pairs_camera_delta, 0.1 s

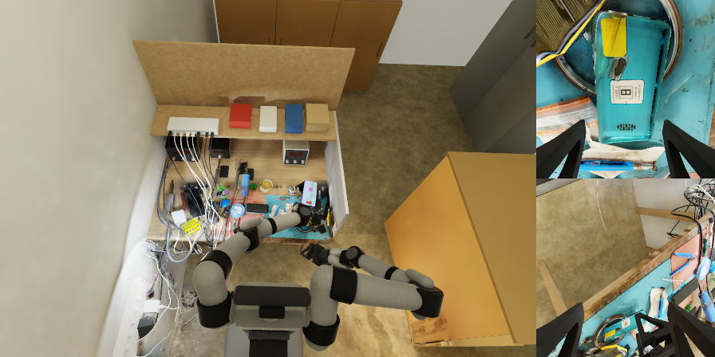R 172 333 1238, -55 23 80, -75 -55 -36, 67. L 130 203 1435, -15 47 87, -29 82 -49, 61. Camera 1369, 3 -51 -86

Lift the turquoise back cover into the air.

R: position x=+0 y=+0 z=+0 rotation rx=+0.1 ry=+0.0 rz=+0.0 grip=+1 | L: position x=+2 y=+8 z=+9 rotation rx=-0.4 ry=+0.5 rz=+0.3 grip=+1
